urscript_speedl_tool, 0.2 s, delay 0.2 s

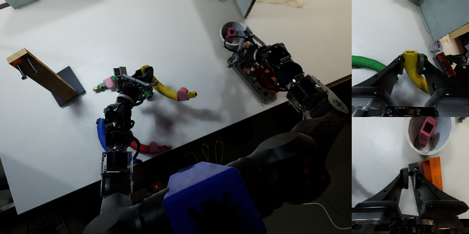R 223 829 356, -28 87 40, 89 8 46, 12. L -102 790 283, 34 44 83, 83 -56 -4, 30. Camera 919, 0 99 16, 100 0 0

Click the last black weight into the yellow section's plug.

speedl(in_tool([-0.037, -0.223, -0.122, 0.87, 0.62, 0.16]), a=5) # right
rq_move(255) # right
speedl(in_tool([0.000, 0.000, 0.000, 0.00, 0.00, 0.00]), a=5) # left
rq_move(255) # left
